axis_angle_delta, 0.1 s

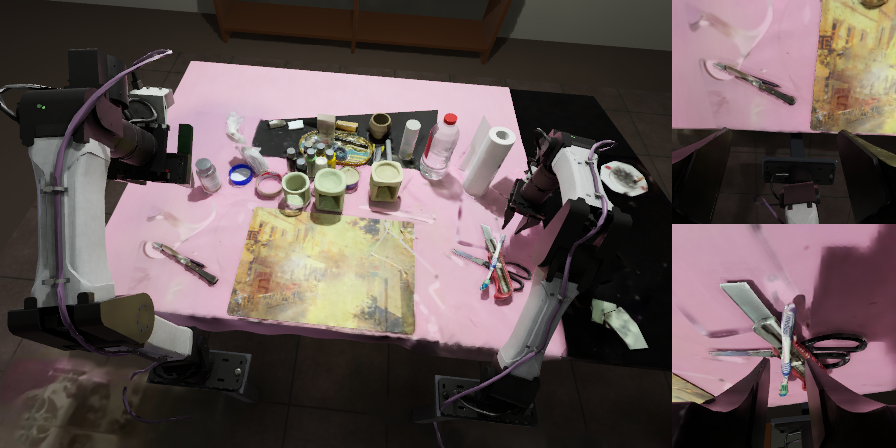R 409 -401 80, -1 1 -100, -38 -93 -1, 29. L 274 360 326, 49 2 -87, 3 -100 0, 87. Camera -101 20 845, 52 3 -85, 10 -99 2

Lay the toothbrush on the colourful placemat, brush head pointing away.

right position: -1.0 -0.1 -0.5; rotation: 0.20 0.93 -0.31 5.2; gripper: 2.8
